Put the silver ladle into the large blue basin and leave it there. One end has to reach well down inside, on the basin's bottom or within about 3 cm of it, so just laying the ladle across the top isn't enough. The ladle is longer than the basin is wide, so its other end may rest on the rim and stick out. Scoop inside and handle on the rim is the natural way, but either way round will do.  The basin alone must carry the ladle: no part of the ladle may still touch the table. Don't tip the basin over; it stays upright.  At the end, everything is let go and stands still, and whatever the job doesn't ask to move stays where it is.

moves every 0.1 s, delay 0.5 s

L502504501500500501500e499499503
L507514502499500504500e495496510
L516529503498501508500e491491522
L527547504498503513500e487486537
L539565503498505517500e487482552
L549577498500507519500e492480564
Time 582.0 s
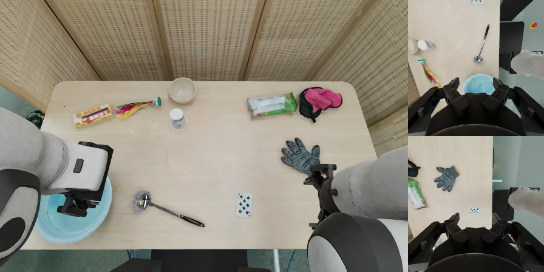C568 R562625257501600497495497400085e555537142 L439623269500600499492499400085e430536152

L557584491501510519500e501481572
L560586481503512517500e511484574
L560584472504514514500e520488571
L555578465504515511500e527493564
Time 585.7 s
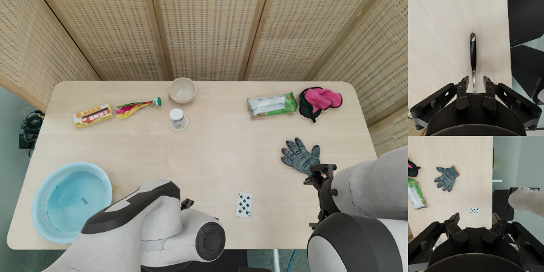C568 R562625257501600497495497400085e555537142 L477690250468594512464500407039e449533205

L501504507
L501502507
L501501506
L501501506
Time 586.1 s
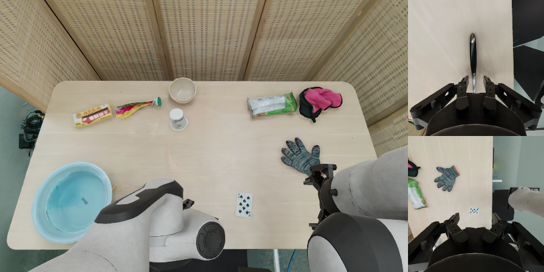C568 R562625257501600497495497400085e555537142 L477693250468594512464500407039e452534208

L500501506
L500501505
L500501503
hold
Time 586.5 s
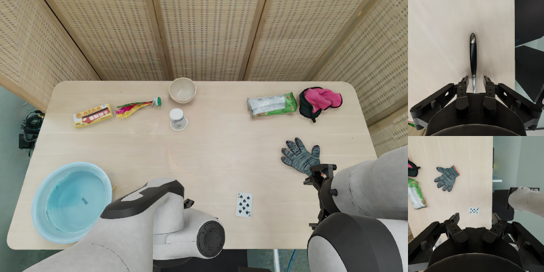C568 R562625257501600497495497400085e555537142 L477694251468594512464500407039e453535210

hold
L502500499
hold
hold
hold
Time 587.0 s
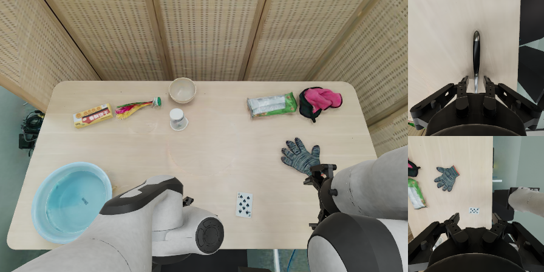C568 R562625257501600497495497400085e555537142 L476695252468594512465500406039e453535211

hold
hold
L499499500500500500461
L499498500500500500461
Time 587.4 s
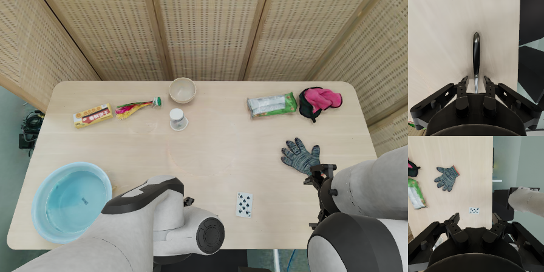C568 R562625257501600497495497400085e555537142 L477695252468594512465500406039e453535211

L499498500500500500465
L500498500500500500474
L500475499500500500482
L500451499500500500487
L499428500500500501487
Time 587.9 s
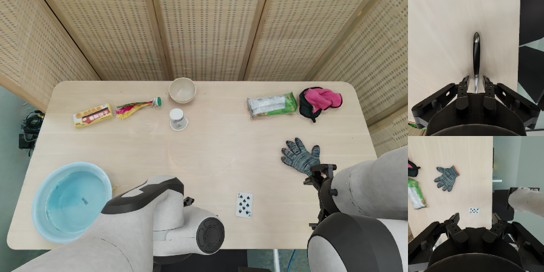C568 R562625257501600497495497400085e555537142 L477695252468594512465500406022e453535211

L496411499501501501487
L493428495
L492451489
L491476483
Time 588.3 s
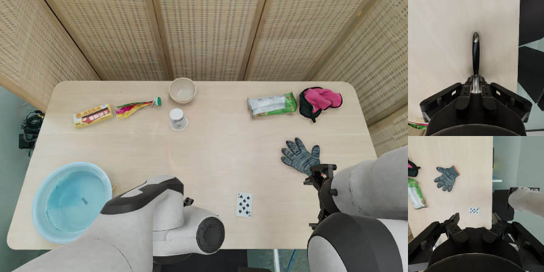C568 R562625257501600497495497400085e555537142 L478691253468594511465499406014e449533205

L492491482
L495497483497500501490
L497497485497500500490
L499496489
